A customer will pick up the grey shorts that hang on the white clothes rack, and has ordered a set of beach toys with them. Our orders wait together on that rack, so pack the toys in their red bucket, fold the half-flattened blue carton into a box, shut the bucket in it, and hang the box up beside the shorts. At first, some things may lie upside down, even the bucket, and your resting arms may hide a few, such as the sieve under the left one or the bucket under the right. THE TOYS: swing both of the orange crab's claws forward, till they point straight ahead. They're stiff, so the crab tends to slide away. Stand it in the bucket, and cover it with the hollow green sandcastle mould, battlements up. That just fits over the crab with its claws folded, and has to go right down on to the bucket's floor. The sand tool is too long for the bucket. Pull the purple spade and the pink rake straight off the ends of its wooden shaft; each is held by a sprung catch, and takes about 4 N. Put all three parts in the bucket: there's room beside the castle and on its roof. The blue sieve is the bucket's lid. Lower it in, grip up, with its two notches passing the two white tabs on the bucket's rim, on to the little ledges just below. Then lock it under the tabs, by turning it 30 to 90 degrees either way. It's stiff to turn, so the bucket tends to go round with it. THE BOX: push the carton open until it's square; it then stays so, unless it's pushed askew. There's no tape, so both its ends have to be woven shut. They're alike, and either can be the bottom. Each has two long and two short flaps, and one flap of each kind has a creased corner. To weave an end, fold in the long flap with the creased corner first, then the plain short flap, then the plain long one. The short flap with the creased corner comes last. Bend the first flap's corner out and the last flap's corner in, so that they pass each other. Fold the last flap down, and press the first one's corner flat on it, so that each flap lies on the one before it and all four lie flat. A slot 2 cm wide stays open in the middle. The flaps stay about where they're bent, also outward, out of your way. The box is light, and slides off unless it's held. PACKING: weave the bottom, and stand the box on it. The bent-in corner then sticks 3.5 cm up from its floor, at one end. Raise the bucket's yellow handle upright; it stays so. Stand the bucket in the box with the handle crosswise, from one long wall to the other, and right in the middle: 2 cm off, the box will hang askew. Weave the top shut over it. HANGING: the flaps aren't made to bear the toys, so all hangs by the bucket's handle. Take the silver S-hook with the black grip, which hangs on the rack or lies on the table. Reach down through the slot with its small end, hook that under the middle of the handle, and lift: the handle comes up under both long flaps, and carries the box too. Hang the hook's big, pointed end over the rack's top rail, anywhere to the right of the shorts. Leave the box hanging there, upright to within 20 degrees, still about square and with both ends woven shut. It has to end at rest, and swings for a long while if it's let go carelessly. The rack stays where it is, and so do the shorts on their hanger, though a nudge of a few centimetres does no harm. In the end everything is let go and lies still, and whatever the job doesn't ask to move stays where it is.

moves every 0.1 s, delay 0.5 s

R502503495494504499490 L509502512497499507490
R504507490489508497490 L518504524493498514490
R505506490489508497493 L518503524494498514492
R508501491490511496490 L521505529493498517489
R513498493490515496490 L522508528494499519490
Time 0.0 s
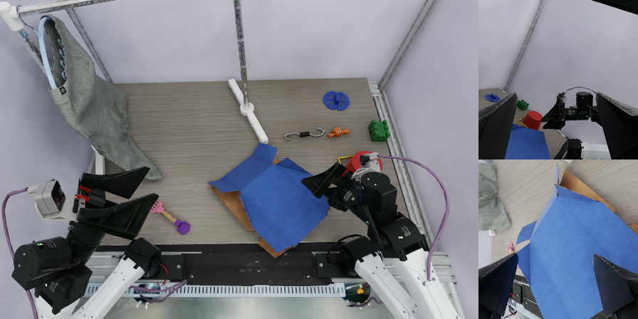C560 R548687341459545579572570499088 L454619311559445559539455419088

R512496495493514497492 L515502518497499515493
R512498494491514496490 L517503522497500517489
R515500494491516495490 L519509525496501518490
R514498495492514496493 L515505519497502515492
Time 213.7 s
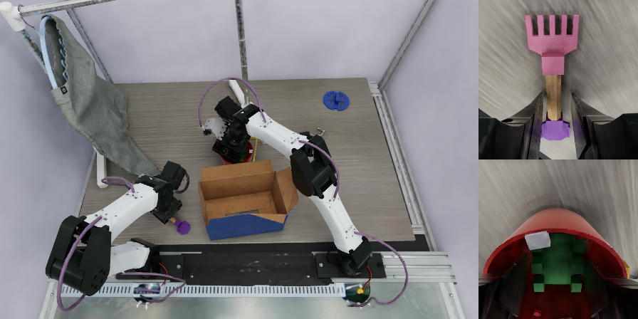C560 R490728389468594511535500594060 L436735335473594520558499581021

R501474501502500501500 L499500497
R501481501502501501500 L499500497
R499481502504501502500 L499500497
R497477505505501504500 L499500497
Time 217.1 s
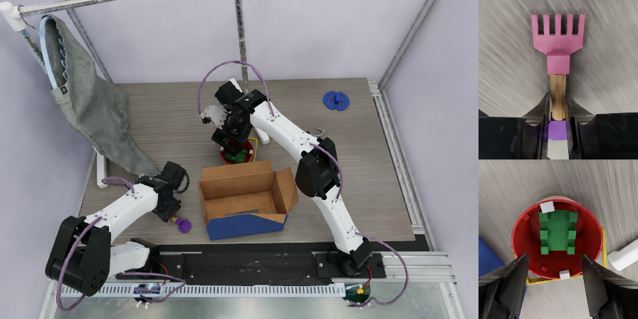C560 R491711388466593514535499594060 L436735335473594520558499581014

R502484503506496500500 L499485499
R507479501509492498500 L499470498
R510475500512489496500 L499457499499500500490
R513472498513486494500 L505446510503502497490
R513472498514485493500 L507443515503504495490
R514477497513485492500 L507446513502506495490
R516481496512485490500 L508447511502507494490
R516481496512485490500 L508447510502506493490
R515480497512485490500 L508447509503506492490
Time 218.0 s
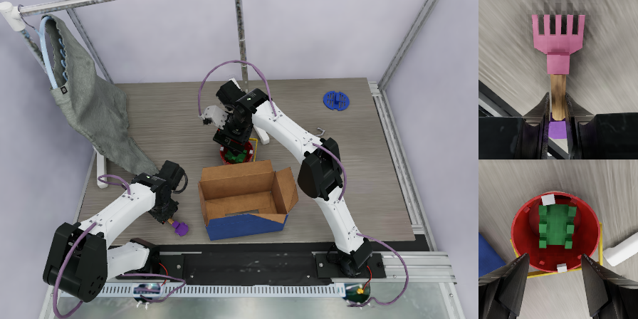C560 R493708388467593515529495595060 L434729332471594516558504581014

R516479496512484490500 L510446509504506491490
R516478496512484490500 L512446508504506490490
R516478496512485490500 L514447508504506490490
R516478495512485490500 L518448510505507488490
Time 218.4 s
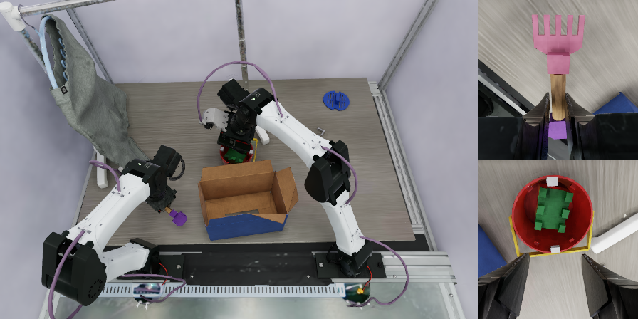C560 R497701386470593521513482598060 L435713336474594520563501578014

R515478495512485490500 L522451511505508487490
R515479495511485489500 L525452512506508486490
R514478495512485489500 L531454516507508484490
R514479494511485489500 L536456520508508482490
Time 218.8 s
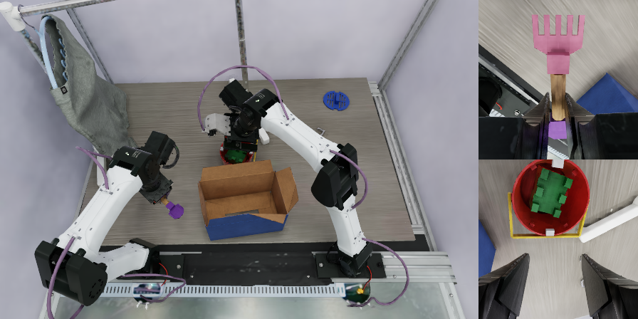C560 R501696384474593525497473596060 L437698337479595523566496575014

R515480493511485489500 L541458522508508481490
R511484496509489492500 L534469518507507484490
R511484496509489492495 L537470520507507483490
R511484496509489492495 L540470522508507482490
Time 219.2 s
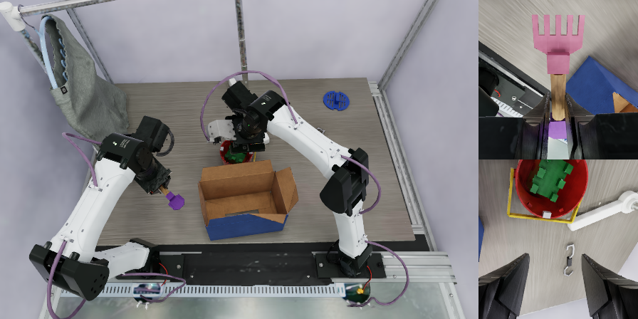C560 R505690382477593530481465592060 L441685340487595528569489571014

R511484494510488490500 L547465528510508479490
R509485495509490492500 L543468526510507481490
R510483495509490492500 L545468528510506479490
R511483494509489492500 L549467531510506478490
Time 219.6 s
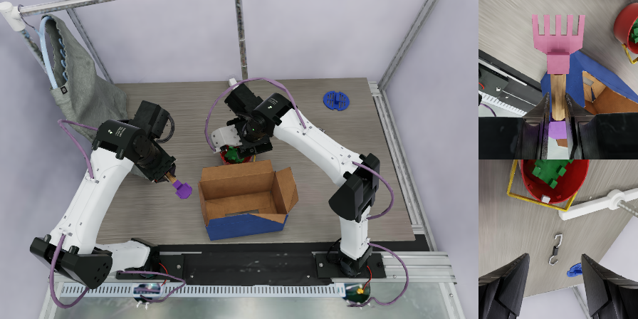C560 R508685379479592534468461586060 L447678343498595530571480568014

R512483493510488490500 L555464535510506476490
R510485494509490491500 L550467532510505478490
R510484493510489491500 L551468530509506478490
R511484493510489490500 L553468529509508477490
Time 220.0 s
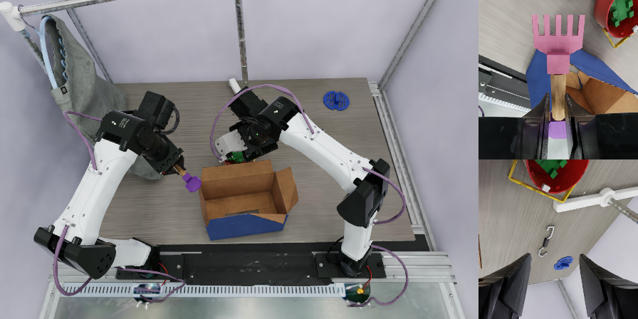C560 R510681377480591538457457579056 L455674347508595531573473563014

R513484491510488489500 L558466530509509476490
R512480490512487490500 L562468532508511475490
R514480489512486489500 L564469531507512475490
R514481489512486489500 L563469530506512474490
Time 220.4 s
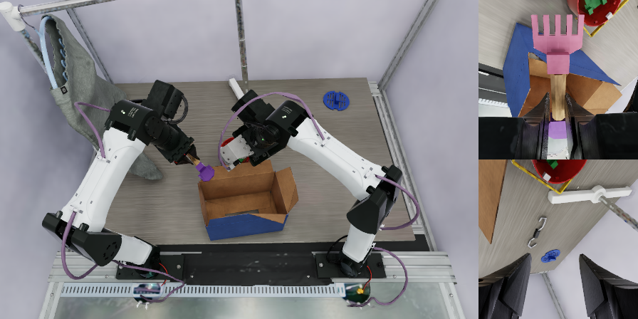C560 R513676374481589542446455571056 L465670353520593532571464560014

R513481490512486488500 L564471529506513474490
R513483490512486488500 L563473528505513474490
R513485491511487487500 L562473527505514474490
R510490495509491490500 L562477527504515474490
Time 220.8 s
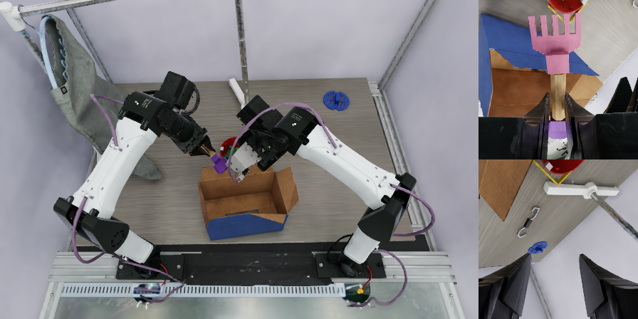C560 R516671369482586547433454558056 L478668359534589529570455555014

R506494500506495492500 L560480528504516474490
R503500504504498494500 L557482526504516474490
R501502505503500495500 L554486527504517474490
R501503505502501496500 L551489527504517474490
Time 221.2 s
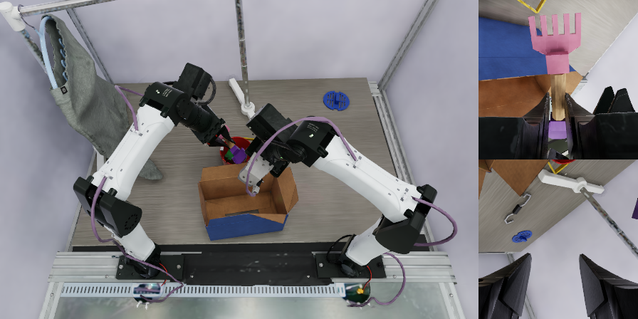C560 R520665364481583552422455543056 L492669366548585523568448551014

R500502505502501497500 L547489526504517475490
R500502504502501497500 L536483520506514478490
R500502504502501497500 L529483517505512479490
R500502505502501497500 L523481513505510481490
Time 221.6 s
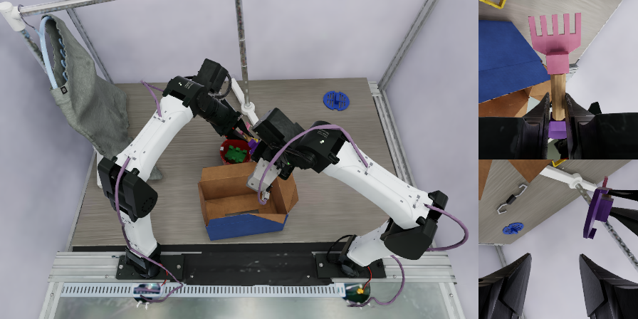C560 R521663363481582554418456537056 L503673372558580514566443549014

R500502505502501497500 L522481514504509481490
R500502504502501497500 L521484515504508482490
R500502504502501497500 L519485514504507483490
R500502504502501497500 L516482513505506484490
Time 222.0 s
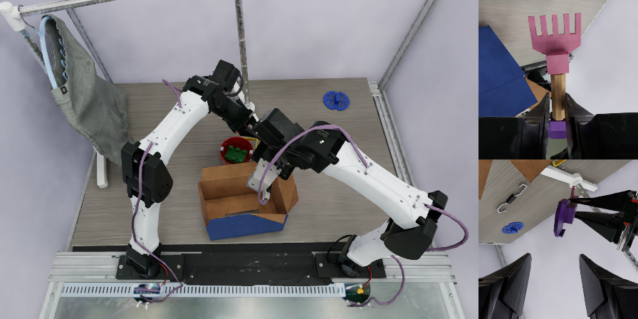C560 R522663363481582554418456537056 L513680378567574503564440547014

R500502504502501497500 L515479513505506484490
R500502505502501497500 L514478513505505485490
R500502504502501497500 L514479514505505485490
R499503504 L512481513505505485490
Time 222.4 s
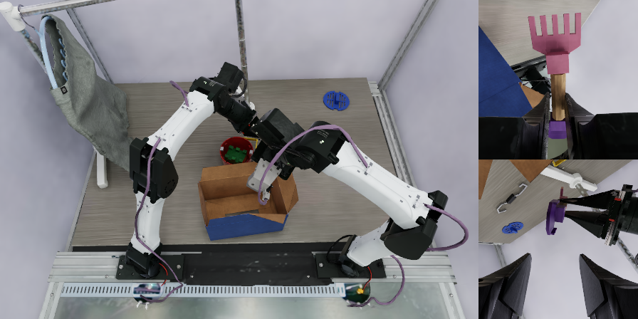C560 R522663363481582554418456537056 L517684380571570497563438547014

R498503503 L511478512505505485490
R498503503 L510476511506504486490
R498503503 L508473511507504486490
R498503503 L508472511507504486490
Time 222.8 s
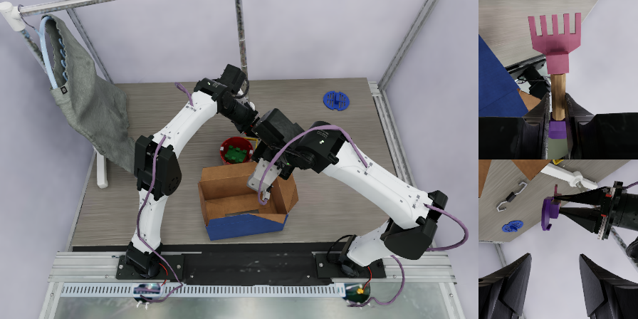C560 R522663363482581555418457537056 L518686381573569494562438548014

R498503503 L508472511507504486490
R498503503 L507473510507504487490
R498502503 L507475510507503487490
R498502503 L506476509507503488490
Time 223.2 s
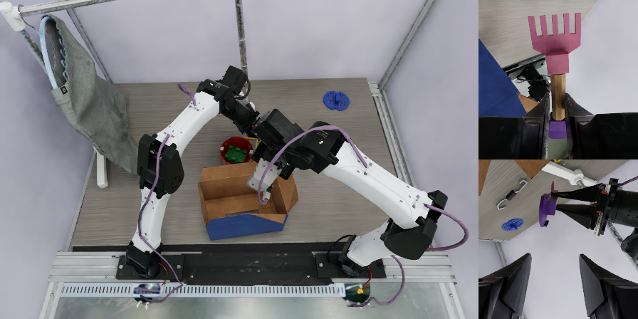C560 R522663363483581556417457536056 L519688381573568493562438548014

R497502503 L506476510507503488490
R497502503 L506476509506503488490
R497502502 L506476509506503488490
R497502502 L506476509506503488490
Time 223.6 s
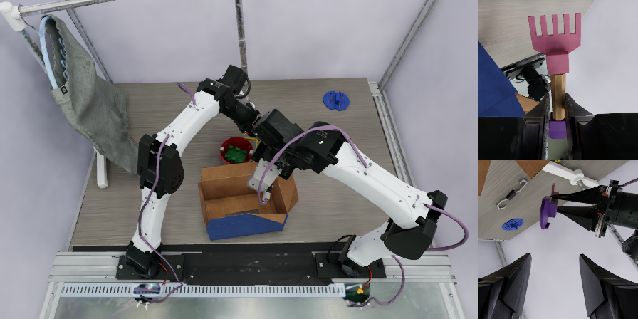C560 R522663363483581556417457537056 L520687381574567493562437548014

R497502503 L506476509506503488490
R497502503 L506476509506503488490
R498502503 L506477509506503488490
R498502503 L505481507505503490490
R497502503 L504488503503503493490
R497502503 L503493500502503496490
R498502503 L503495499501502497490
R498502503 L503496499501502497490
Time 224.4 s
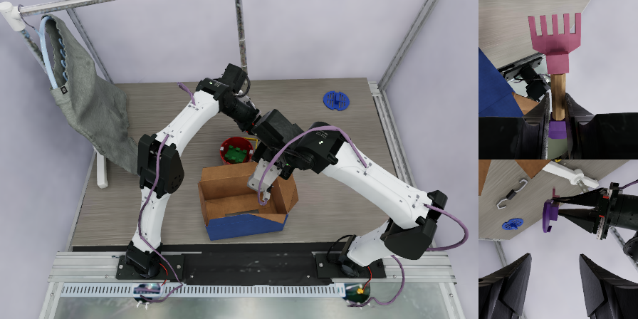C560 R522663363483581556417457536056 L520685382576565494559434546014

R497502503 L502497499501502497490
R497502503 L502497499501502497490
R497502503 L502497498500502497490
R498502503 L502498498
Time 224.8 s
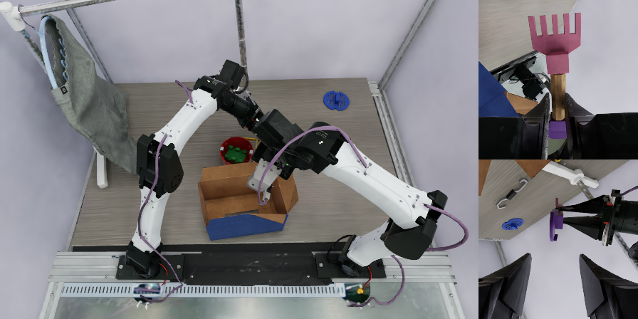C560 R522663363483581556417457536056 L521682384579561495557430544014

R498502503 L502498498
R496511508500497501492 L502498498
R494519513501495503492 L502498498
R494518513501495503494 L502498499
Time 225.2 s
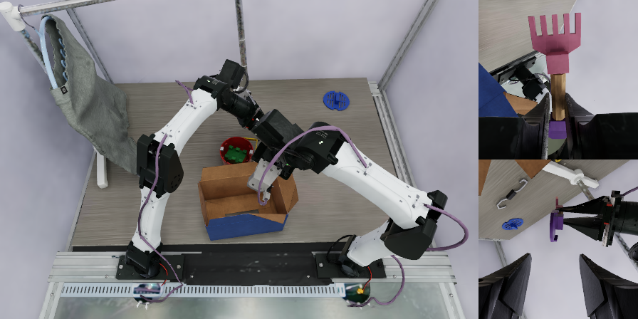C560 R522663363483581556417457536056 L521682384579561496556430543014

R493511513502495506492 L502499499
R491501513503496509493
R493500510503497508495
R494501510502498507493
R494501509502498506493
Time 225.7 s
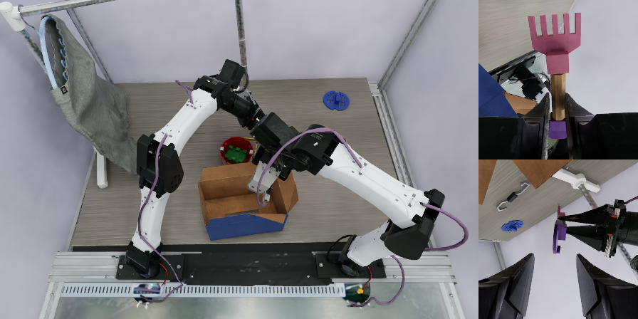C560 R522669364485582555415461535048 L521681384580560495556429543014

R494501508501499505494
R495502508501499505500
R495501507500500505500
R499500505500501504500
